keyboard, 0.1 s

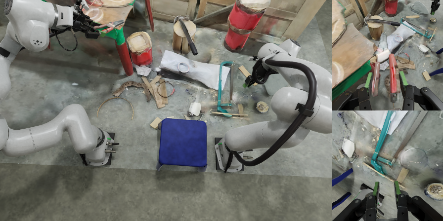R 527 1073 573, -36 91 -21, 85 41 32, 34. L -291 712 663, 61 70 37, 51 0 -86, 56. Camera 1274, 2 94 35, 100 -2 0

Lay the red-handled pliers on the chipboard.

R> d10 f6 s2 j1 x1 L> a3 r1 w11 x40
